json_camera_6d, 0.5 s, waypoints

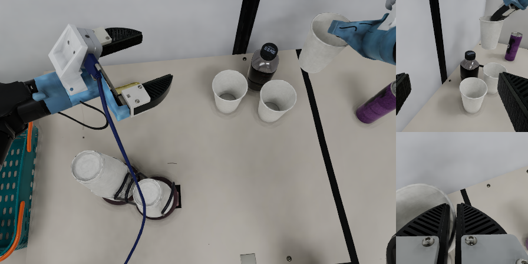R 309 -200 561, 0 -43 90, 96 24 11, 7. L -84 -129 487, 82 -41 40, 54 80 -28, 95. Camera 720, -1 -32 -95
{"right": {"position": [0.309, -0.200, 0.561], "rotation": [0.263, -0.870, -0.418, 0.965, 0.238, 0.111], "gripper": 0.007}, "left": {"position": [-0.084, -0.129, 0.487], "rotation": [0.198, -0.444, -0.874, 0.535, 0.796, -0.283], "gripper": 0.095}}

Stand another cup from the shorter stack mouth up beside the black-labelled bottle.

{"right": {"position": [0.330, -0.190, 0.621], "rotation": [0.264, -0.865, -0.427, 0.964, 0.246, 0.097], "gripper": 0.000}, "left": {"position": [-0.088, -0.131, 0.486], "rotation": [0.190, -0.450, -0.873, 0.558, 0.781, -0.281], "gripper": 0.095}}
